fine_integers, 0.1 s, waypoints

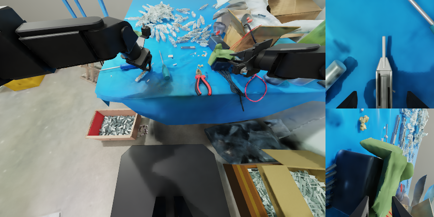R 573 -263 78, 82 37 -43, 38 21 90, 23. L 590 105 33, 36 -23 -91, -55 -84 -1, 49. Base. Camera 219 25 306, 48 0 -88, -2 -100 -1
57314,-26260,7848,11843,19112,11818,2261,58971,10464,3338,28315,-8496,6291,4917,0,0,0

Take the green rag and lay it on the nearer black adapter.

54482,-27255,7819,11549,20017,11074,2392,58963,10469,3166,28315,-8496,6291,5044,0,0,-9
